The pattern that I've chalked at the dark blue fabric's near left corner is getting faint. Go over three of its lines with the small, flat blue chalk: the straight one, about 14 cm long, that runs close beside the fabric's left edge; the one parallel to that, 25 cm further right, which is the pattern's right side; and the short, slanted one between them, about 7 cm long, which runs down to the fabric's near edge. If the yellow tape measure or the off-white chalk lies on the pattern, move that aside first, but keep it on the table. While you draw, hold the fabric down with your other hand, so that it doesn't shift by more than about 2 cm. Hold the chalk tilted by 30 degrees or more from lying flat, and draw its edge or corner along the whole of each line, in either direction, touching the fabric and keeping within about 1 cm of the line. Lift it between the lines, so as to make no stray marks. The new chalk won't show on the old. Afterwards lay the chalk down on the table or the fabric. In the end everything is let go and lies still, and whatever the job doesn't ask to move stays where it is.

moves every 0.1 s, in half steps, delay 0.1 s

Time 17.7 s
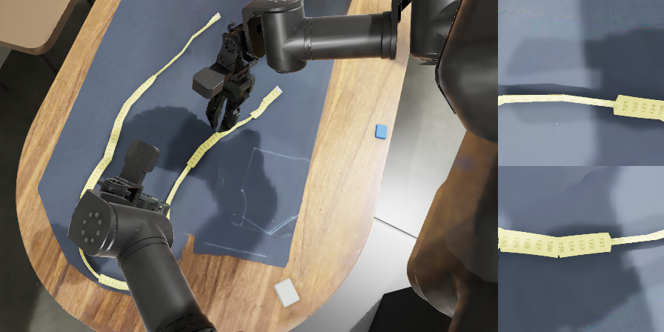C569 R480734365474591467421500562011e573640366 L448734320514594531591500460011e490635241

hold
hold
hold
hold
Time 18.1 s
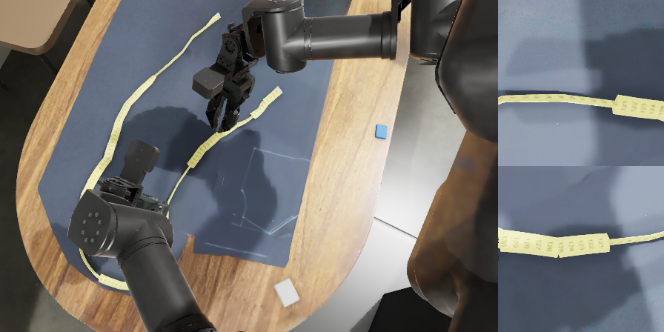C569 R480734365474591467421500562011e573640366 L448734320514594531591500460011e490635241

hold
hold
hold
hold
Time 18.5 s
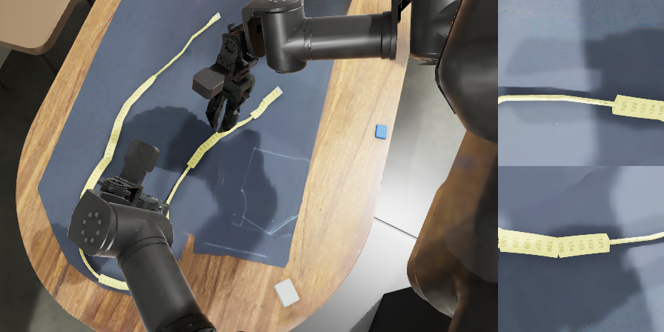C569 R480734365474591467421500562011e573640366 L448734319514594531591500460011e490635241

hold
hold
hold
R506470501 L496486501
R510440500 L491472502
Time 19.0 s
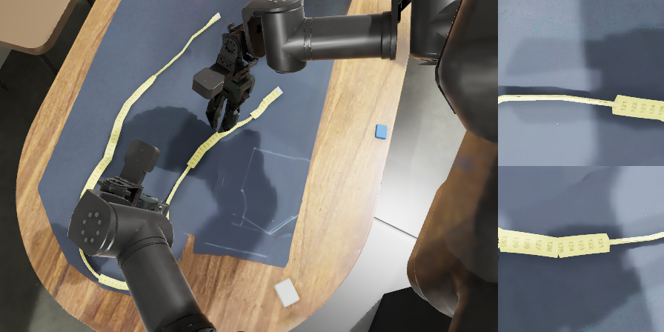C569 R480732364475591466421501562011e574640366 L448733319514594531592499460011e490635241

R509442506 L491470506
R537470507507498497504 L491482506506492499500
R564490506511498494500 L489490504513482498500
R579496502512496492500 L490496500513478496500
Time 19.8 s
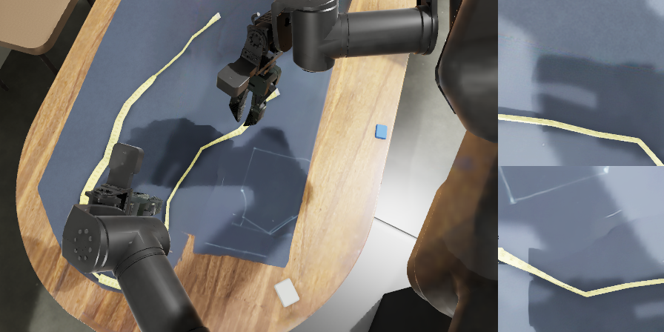C569 R496724365480594474420499560016e590640369 L444729321510590543597501475011e492637237

R557502502507498495500 L496500499509488498500
R555502500507498495505 L496502501509488498489
R566500504509498494505 L491502502511482498489
R579504502510498492500 L493504503513480496494e511506484
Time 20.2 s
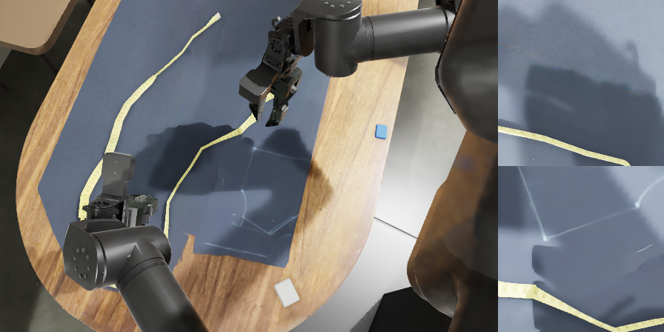C569 R510724365484597480419499559022e600639370 L441729321505586551599501488000e494639234

R555504502507498493500 L501502504509488496500e504502489
R555502500507498495505 L499510496
R565498502509498494505 L500516502
R579502502510498492500 L499518504
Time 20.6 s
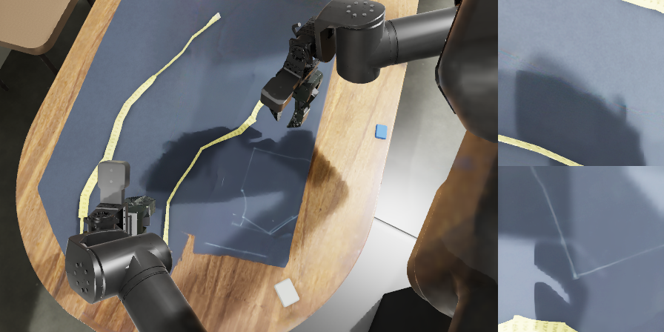C569 R521725366488598485419499558025e608637370 L441731321504584554600499494000e495639233

R553502500505498495500 L501510506
R555502502507498495505 L501504506
R564498506511498494500 L503502507
R579500500510498492500 L503504507
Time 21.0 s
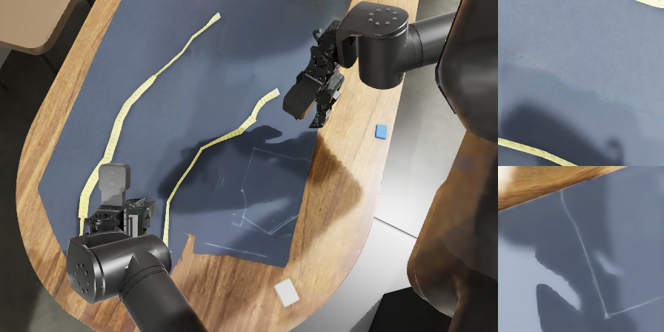C569 R533725366492599491418499557030e615633371 L440733321504584554600499494000e495639235

R553500498505498495500 L503502507
R555502502507498495505 L503502507
R564500506509498494505 L503502507
R580502498510496492500e544476492 L503504505
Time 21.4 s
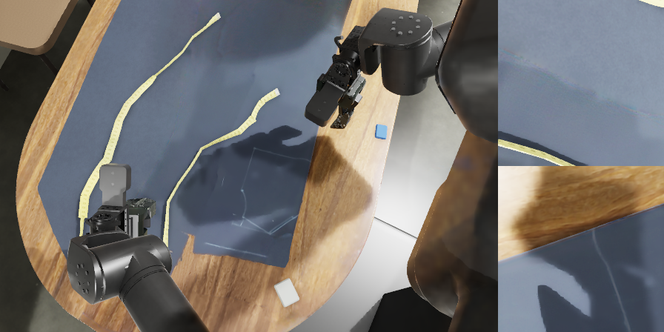C569 R545725366496600497417499556034e623630371 L440734321504584554600499494000e495639235

R553500500507498495500e532484492 L503502507e492494497
R556500496505500495505 L503500505e491494496
R562498505509498494505
R573500501510496492500
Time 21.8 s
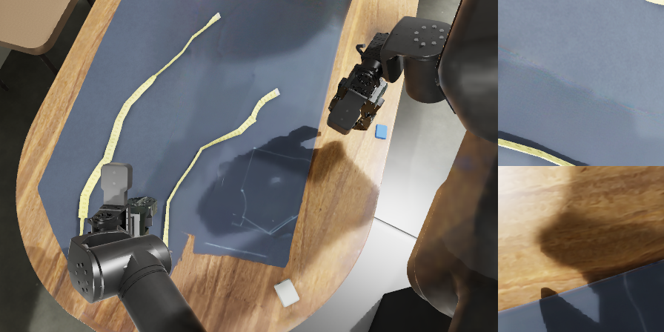C569 R557726366500600502416499555038e629626370 L441735322504584554600499494000e494638236

R553500500507498495500
R545500498505498495500
R540498501505498495500
R536498501
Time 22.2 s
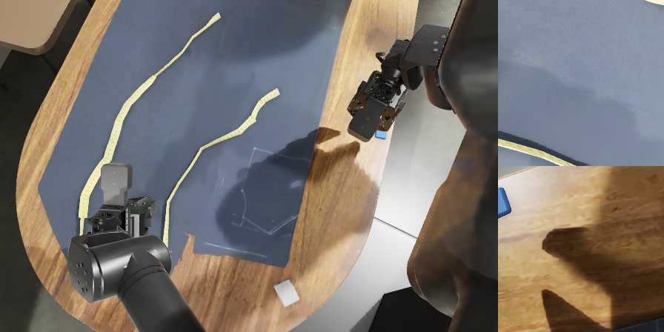C569 R568726366504600507416500554041e634622370 L441735322504584554600499493000e494638235

R530498501504500499500
R526498505505500497500
R520498500
R514498503502498498500
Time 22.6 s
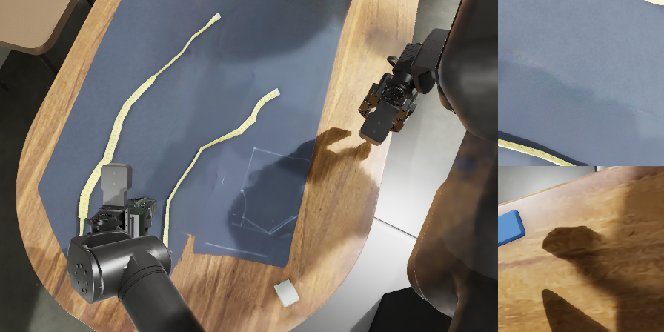C569 R573726366506599510416500553041e636619370 L441735322504584554600499494000e494638235

R512498502
R512498502
R512498502502500498500
R511496504 Le491494496
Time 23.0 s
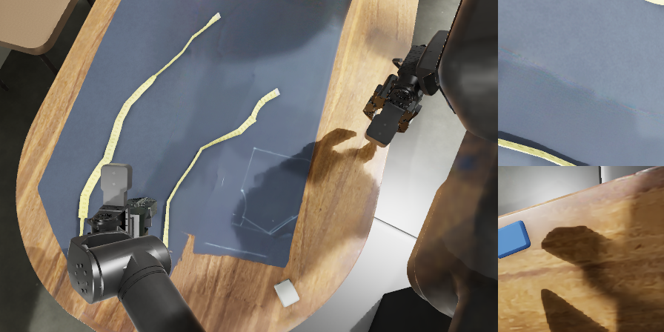C569 R576726366507599511415500553041e637618370 L441735322504584554600499494000e494638235

R506498501 Le491494496
R502498502
R499498504
R499498504
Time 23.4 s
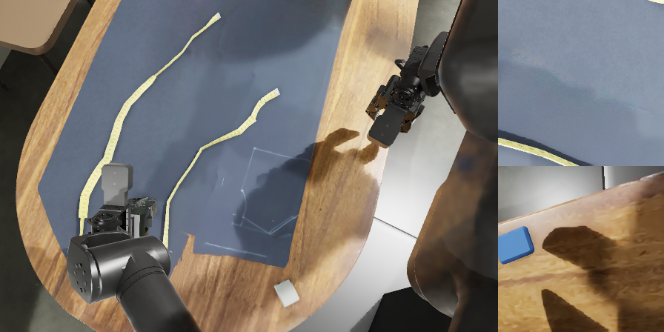C569 R577726366508599511415501553041e638618370 L441735322504584554600500493000e493637235

R499496504
R497498504
hold
hold
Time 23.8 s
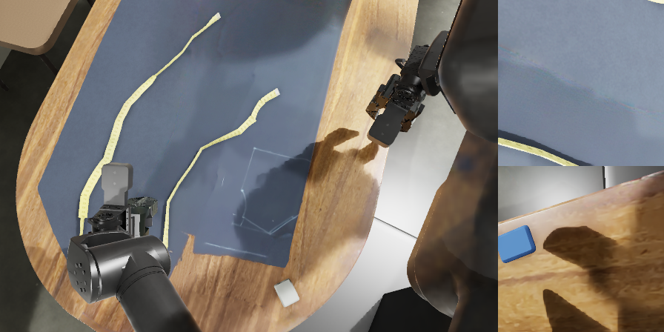C569 R577726366507599511415500553041e638618370 L441734322504584554600499493000e493637235

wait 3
R499516492502492500500 L500502500
R501528486502488500500
R504530478498490500500 L500504502
R502524488498478500500
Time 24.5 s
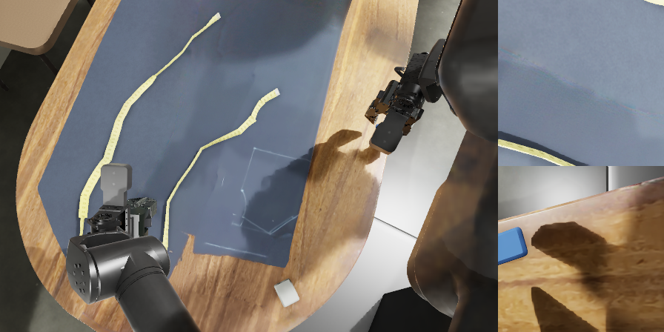C569 R577730365507599513412500548041e637618370 L441735322504584554600499494000e492637235

R503522494500470500500
R504512503502480500500 L504502501
R504510501500476498500 L504502501
R500512500500468500500 L504502501
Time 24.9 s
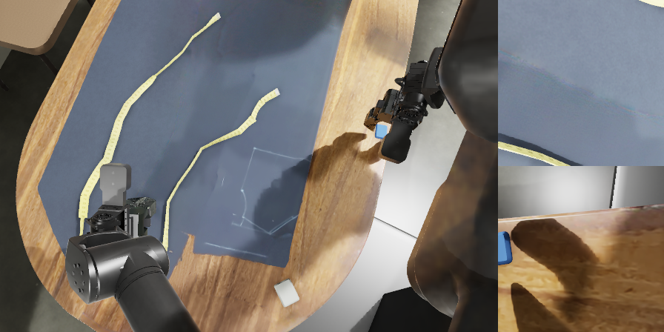C569 R578733363504599513405500532041e637618372 L440735322504584554600499494000e492637235

R501508504502478500500 L504502501
R504508503500494498500 L504502501
R500512498 L504502499
R500512498 L504502499
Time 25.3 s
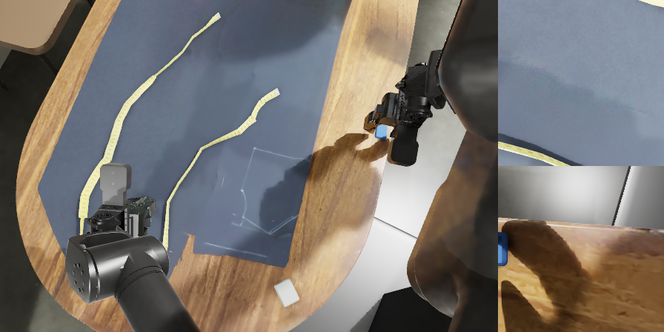C569 R578735364503599514402500521041e636616374 L440735322504584554600500493000e492637235

R499510496 L504502499
R499506496 L504502499
R499502496 L502502498
hold
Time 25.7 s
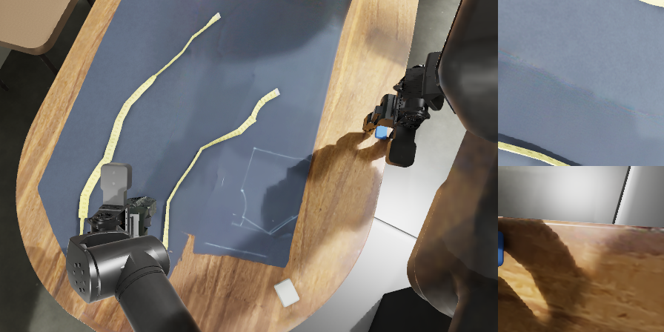C569 R578737364503599514402500521041e635618374 L440735322504584554600500493000e492637235

hold
hold
hold
hold
hold
hold
hold
R500502500 L502502498
L502504498
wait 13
R500498500
R500494500
R500494502500498500460
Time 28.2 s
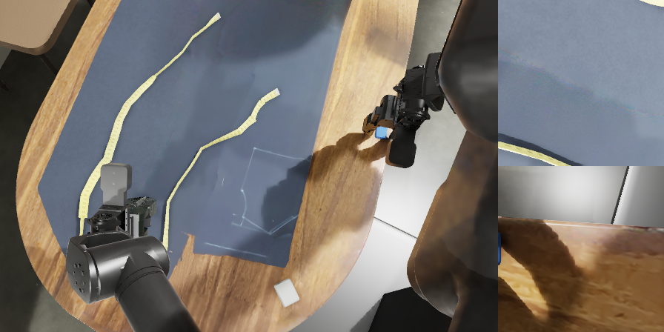C569 R578737364503599513402500521041e635618374 L440735322504584554600500493000e492637235

R502496502502498500460
R502498502502500500470
R504500499500502500474
R504500499498500500474
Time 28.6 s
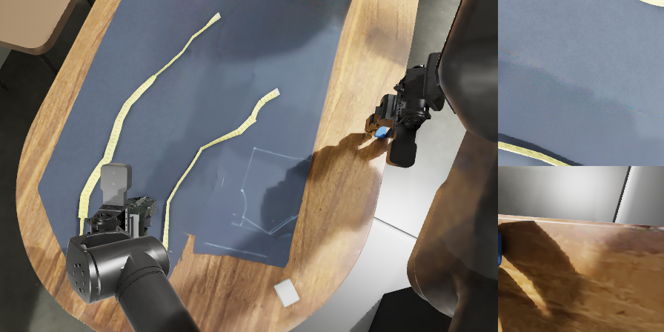C569 R577736364502599514402500520027e635617374 L440735322504584554600500493000e492637235

R502500498500500500474
hold
hold
hold
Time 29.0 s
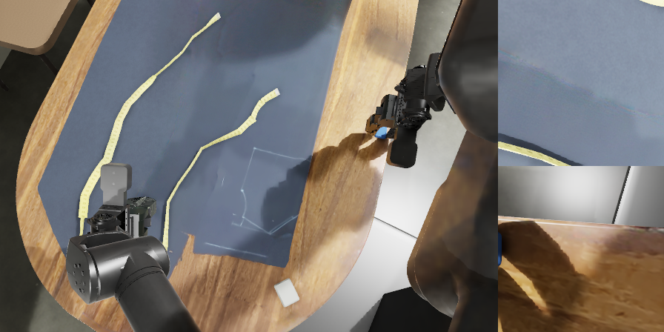C569 R578736364502599514402499521027e635617374 L440735322504584554600500493000e492637235

hold
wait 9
R496488499500506500490
R494478497500512500490
R468472488498518502490
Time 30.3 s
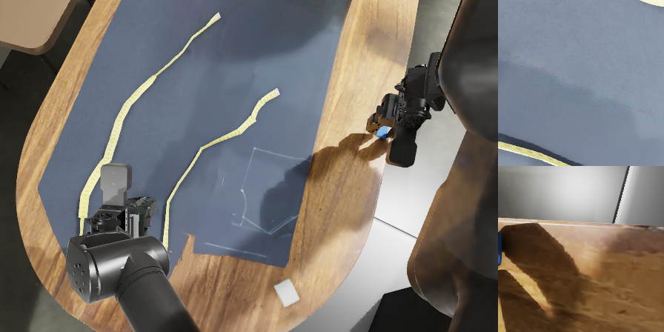C569 R578735364503599514403500524027e635618373 L440735322504584554600500493000e492637235

R445472478496524501490
R429472479495524505490
R422476480488520508490
R422480484482518507490
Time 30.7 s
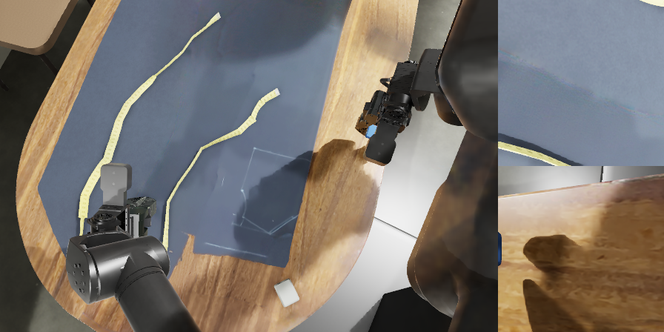C569 R569729359505599509408501539027e633623370 L440735322504584554600500493000e492637235

R436484494486512508490
R433488500482508511490
R430492495472508511490
R447492513484506509490
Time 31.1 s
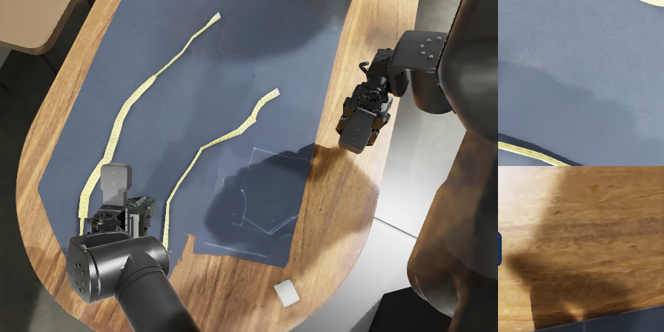C569 R556727355500600493411504546027e629626369 L440735322504584554600500493000e492637235

R447494513482506509490
R436496496470506511490
R446494515484506509490
R449494511484508509490
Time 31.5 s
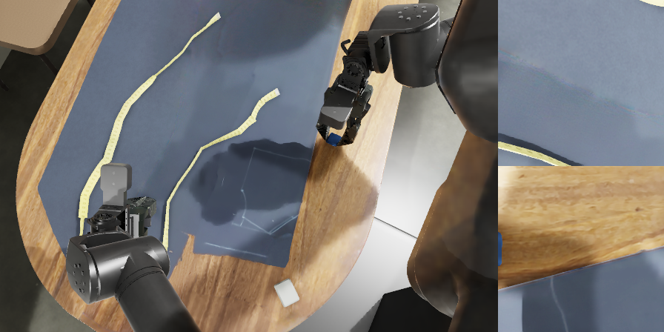C569 R545726355494597476413506549027e626628371 L440735322504584554600500493000e492637235

R436494494472508511490
R449496511484506507490
R447494511482506507490
R434492496472506511490
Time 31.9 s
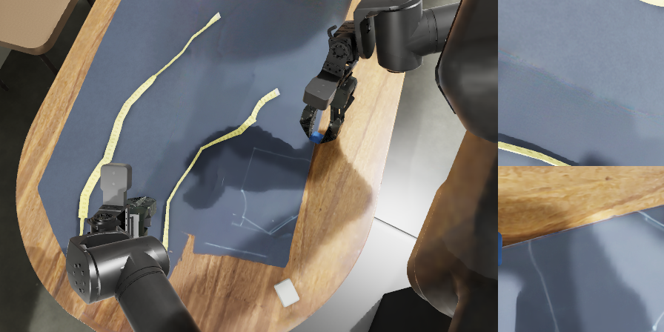C569 R534725353487590459415510551027e621631371 L440735322504584555600500493000e492637235

R446496508482506509490
R446496506482506509490
R433492498472508509490
R442494506480506507490
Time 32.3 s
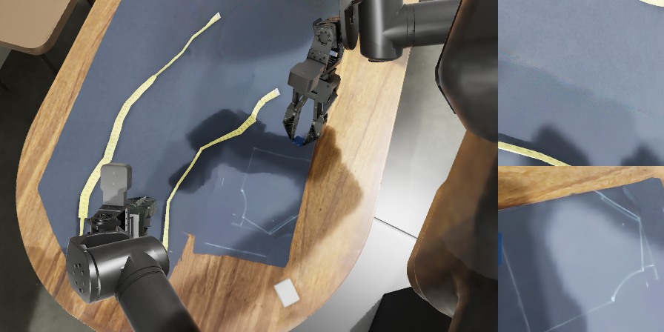C569 R523724352479580444416515553027e613635370 L440735322504584555600500493000e492637235

R438494505480506509490
R434492496474506511490
R445494502480506509490
R451494503482506507490
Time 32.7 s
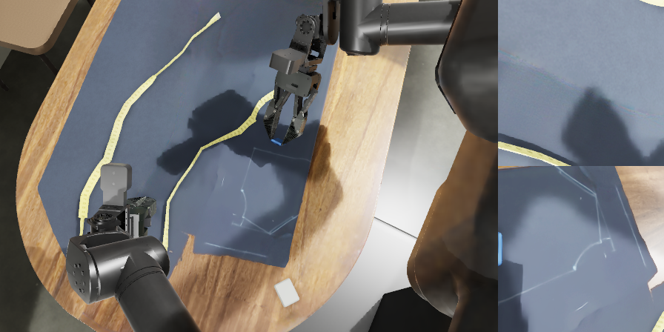C569 R512723352472570434417518553027e603639369 L440735322504584555600500493000e492637235

R453494500482506507490
R455496500485506505490
R461496501487504506490
R471496501491502504490
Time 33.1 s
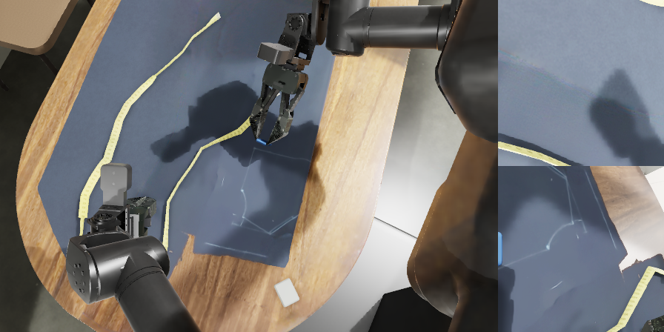C569 R505722352468561428418520554027e595640368 L440735322504584555600500493000e492637235

R484504501493502503490
R490508500493502503490
R492512501494500501490
R492510501495500503490
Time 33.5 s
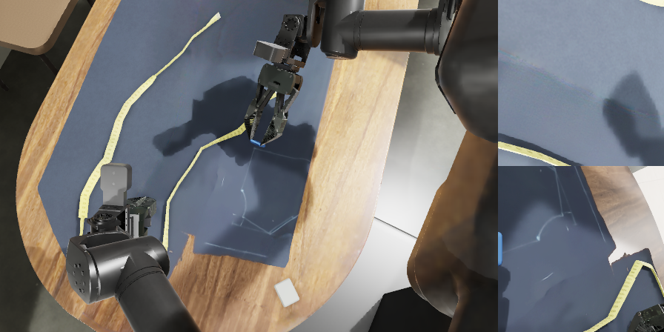C569 R503724351466557425419522554027e590641368 L440735322504584555600500493000e492637235

R489508502495502503490
R491510502496502501490
R492506501496502501490
R494500501
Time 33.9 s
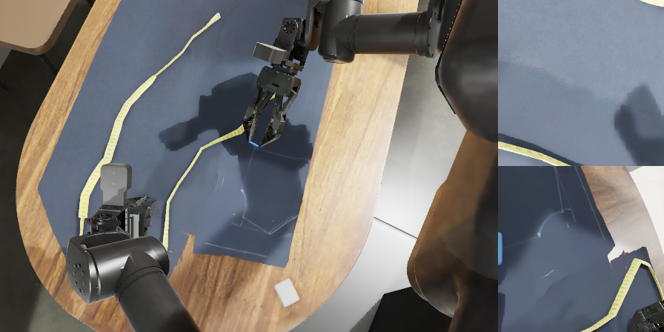C569 R502726352464554424419522554027e585641367 L440735322504584555600500493000e492637235

hold
R496498501
hold
hold
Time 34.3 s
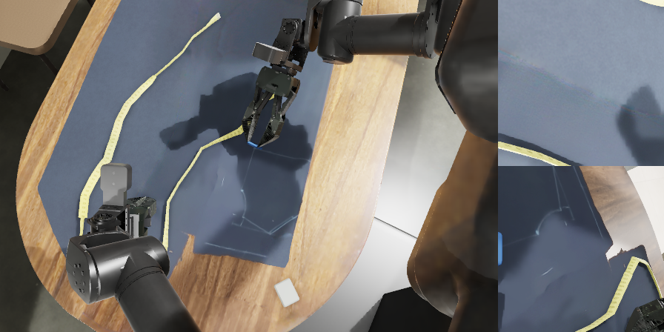C569 R501726352464553423419523554027e584641368 L440735322504584555600500493000e492637235

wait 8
Re501486527
Re498470553
R513508508505496497490e494466556
R512508510505496497490
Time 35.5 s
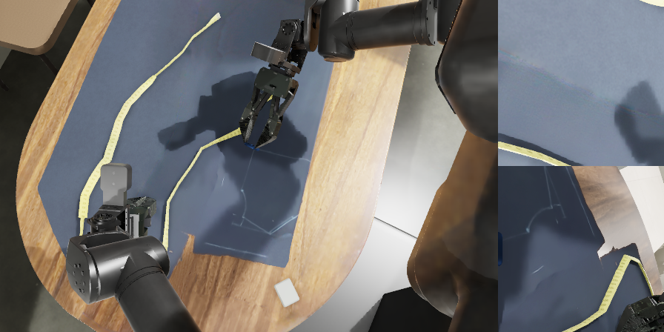C569 R500725350463551422419523553027e584639372 L440735322504584555600500493000e492637235

R502504521
R493500527504508501490
R494500519502506500490
R498500510
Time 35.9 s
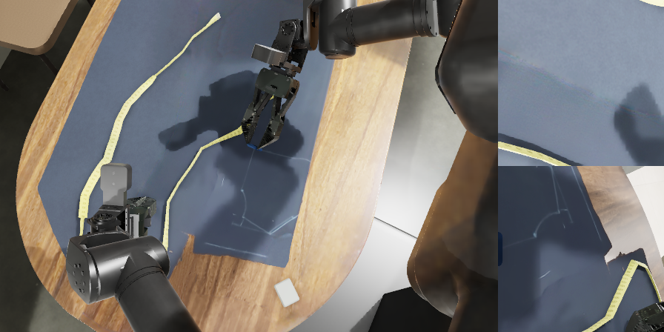C569 R501726351464553423419523553027e583637375 L440735322504584555600500493000e492637235

R501500506
R501500504
hold
hold
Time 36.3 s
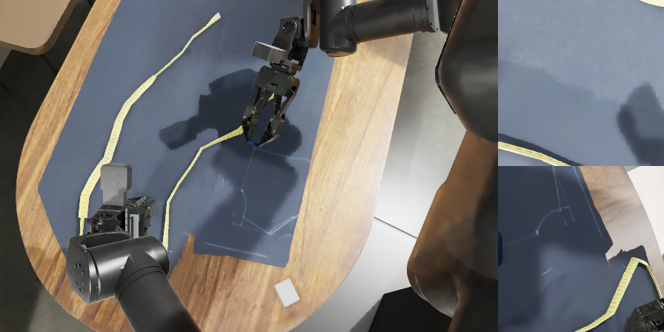C569 R501726352464553423419523554027e583636376 L440735322504584555600500493000e492637235

hold
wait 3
R500508498
R502514498
R503514496
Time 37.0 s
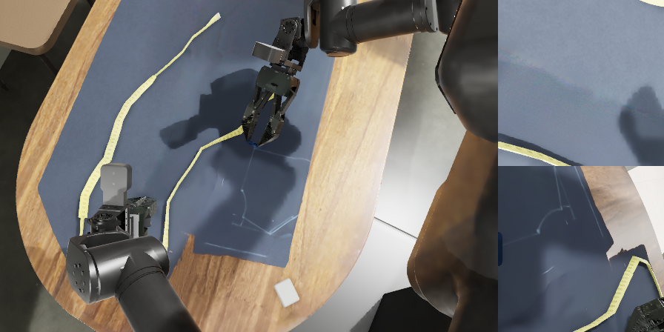C569 R501727352464553423419522554027e583636375 L440735322504584555600500493000e492637235

R503512496
R501512496
R501508496
R499506496
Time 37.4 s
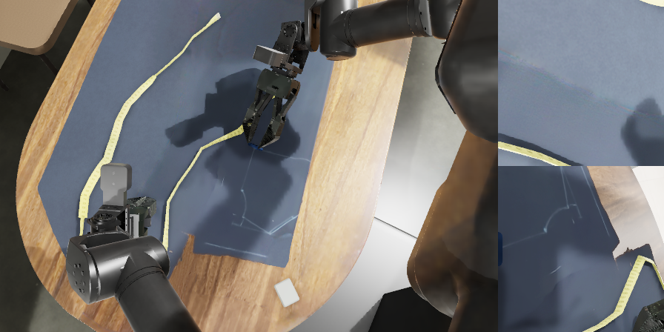C569 R501729352464553424419523554027e580637374 L440735322504584555600500493000e492637235

R501508496
R501506496
R501504496
R503504496
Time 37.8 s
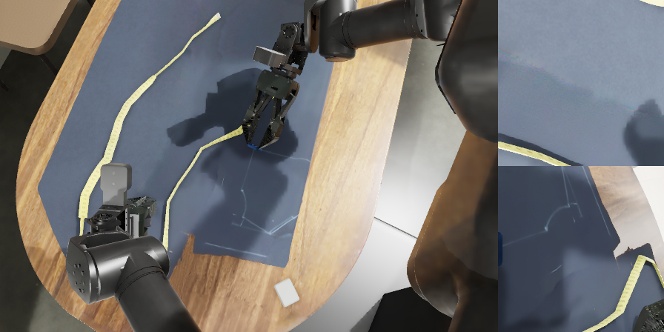C569 R501730352464553423419522554027e578637373 L440735322504584555600500493000e492637235

R503504496
R503504496
R503502496
R503502496
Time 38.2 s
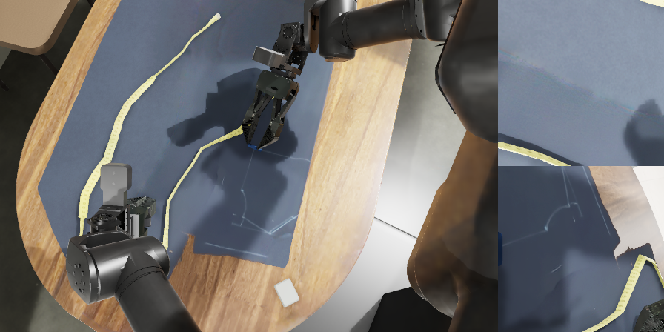C569 R501730352464553423419522554027e578637373 L440735322504584555600500493000e492637235

R503502496
R504502499
R504502499
R502502498
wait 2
R508502499
R513502498
R525504496
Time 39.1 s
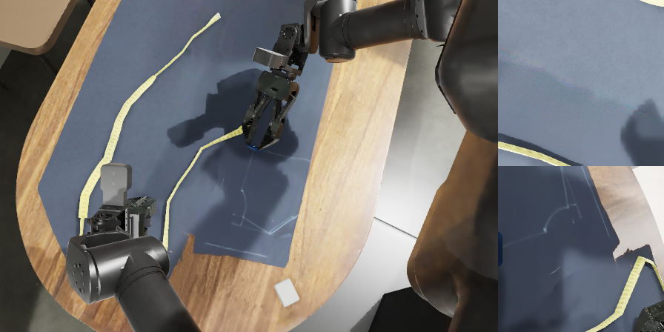C569 R502730351464553423419522554027e580637373 L440735322504584555600500493000e492637235

R534504494
R540504495
R542504495
R540504495
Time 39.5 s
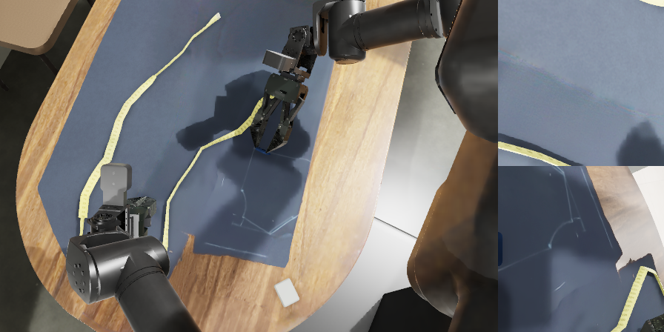C569 R507730349464553423418522554027e586637374 L440735322504584555600500493000e492637235

R540504495
R540504495
R542504495
R542504495
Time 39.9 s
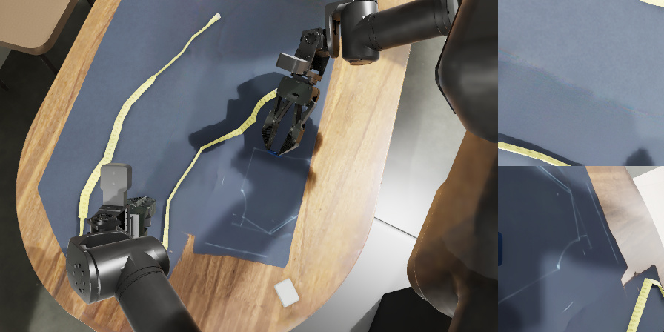C569 R513730348464553423419522554027e593636375 L440735322504584555600500493000e492637235

R540504495
R540504493
R540504493
R542504493
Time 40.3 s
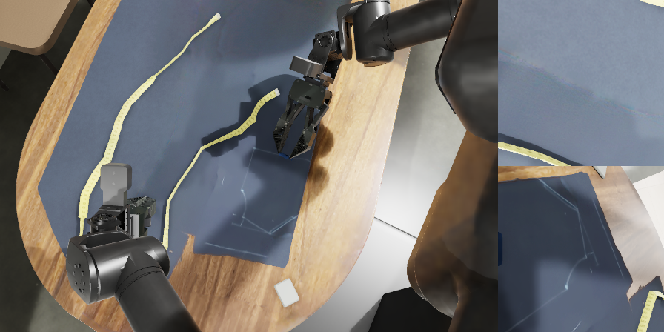C569 R520730346464553423419522554027e599635376 L440735322504584555600500493000e492637235

R542504495
R540504495
R535504496
R527506497
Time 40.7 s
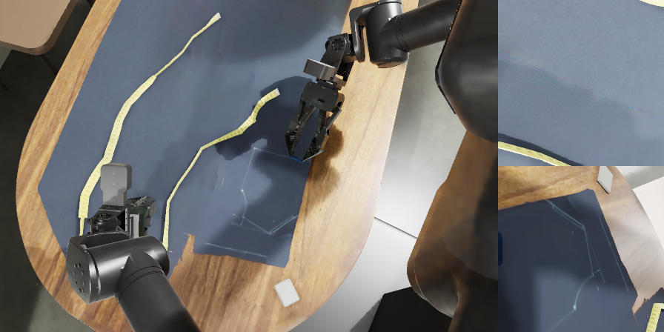C569 R527730344464553423419522554027e604634377 L440735322504584555600500493000e492637235

R523506498
R523504498
R525504498
R522506500
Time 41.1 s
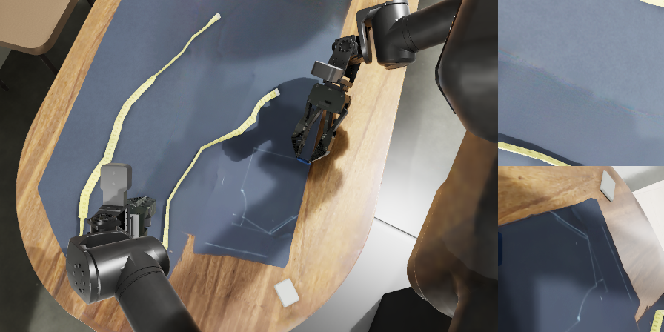C569 R530730343464553423419522554027e607633377 L440735322504584555600500493000e492637235

R518506501
R516504501
R518504501
R516506501
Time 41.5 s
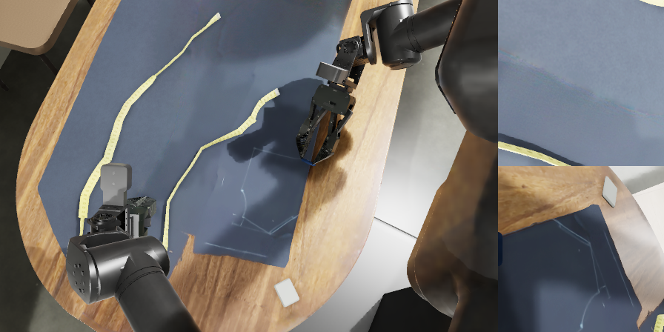C569 R533730343464553423419522554027e609632377 L440735322504584555600500493000e492637235

R512506502
R509504504
R508504503
R505504505
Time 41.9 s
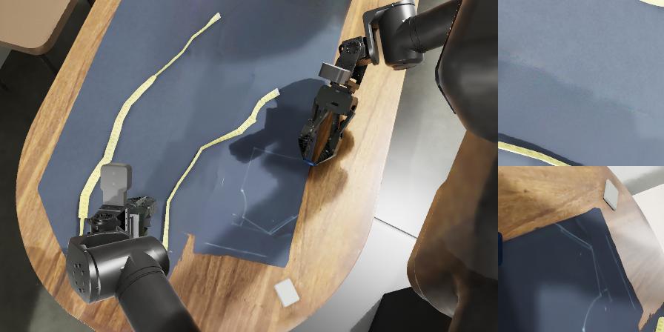C569 R533730342464553423419522554027e609632377 L440735322504584555600500493000e492637235

R505504505
R505504505
R503504505
R503504505
R503504505
R503504505
R503504505
R503504505
R503504505
R501504504
R501504504
R501502504
R501502504
R501488504
R501472504
R484470477500494502490
R461474448499486506490
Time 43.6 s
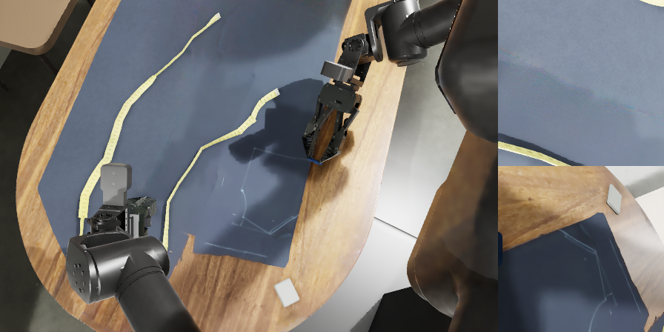C569 R536729342466554423419524553027e611630379 L440735322504584555600500493000e492637235

R447474433499484506490
R455476455497492506490
R455476455497490508490
R455482445499486504490
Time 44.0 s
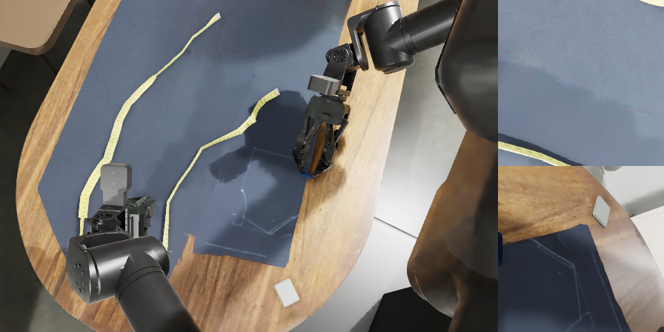C569 R531727333473555421414524546027e608631378 L440735322504584555600500493000e492637235

R442476430497484506490
R455478455497490508490
R455482455497490508490
R455490445499486504490
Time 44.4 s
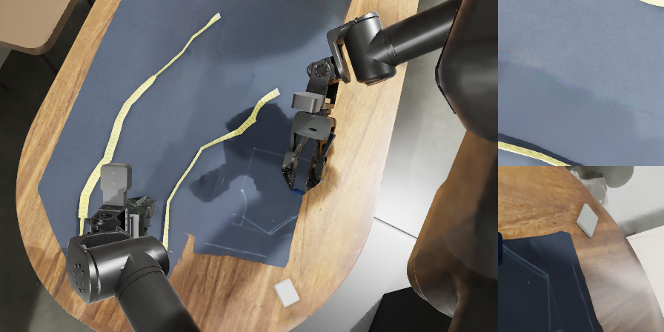C569 R525726323480554418411524538027e602634376 L440735322504584555600500493000e492637235

R444486429497484506490
R457484456497490506490
R457488456497488506490
R455498447499484504490
